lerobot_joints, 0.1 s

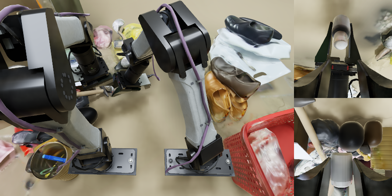R joints 30 128 73 -27 -32 99, 287 158 145, -17 52 -84, -92 -39 -5, 33. L joints 10 91 56 -52 0 -110, 285 166 232, 5 2 -100, 87 49 5, 40. Camera -85 3 743, 49 2 -87, 1 -100 -1
{"right_j1.pos": 30.2, "right_j2.pos": 128.4, "right_j3.pos": 72.8, "right_j4.pos": -26.8, "right_j5.pos": -32.5, "right_j6.pos": 98.5, "right_grip.pos": 38, "left_j1.pos": 9.9, "left_j2.pos": 90.8, "left_j3.pos": 56.0, "left_j4.pos": -52.2, "left_j5.pos": -0.5, "left_j6.pos": -109.9, "left_grip.pos": 46}

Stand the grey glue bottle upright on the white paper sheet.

{"right_j1.pos": 29.5, "right_j2.pos": 127.9, "right_j3.pos": 72.5, "right_j4.pos": -29.5, "right_j5.pos": -33.2, "right_j6.pos": 99.0, "right_grip.pos": 0, "left_j1.pos": 9.4, "left_j2.pos": 92.7, "left_j3.pos": 55.6, "left_j4.pos": -52.8, "left_j5.pos": -0.6, "left_j6.pos": -110.4, "left_grip.pos": 47}
